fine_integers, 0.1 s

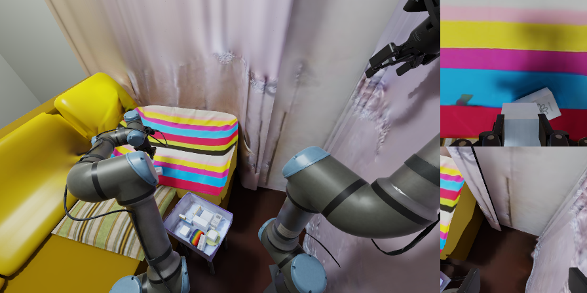R 365 -525 729, 48 -1 -87, -2 -100 0, 87. L 701 371 124, 0 0 -100, -30 -96 0, 37. Camera -111 -17 977, 70 -5 -71, -10 -99 -3
36536,-52465,72948,30382,-239,7858,8749,70102,37078,12400,31051,-4708,-6,3652

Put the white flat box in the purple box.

36535,-52463,72949,30382,-239,7858,8760,65219,34461,14344,30974,-5160,-24,3634
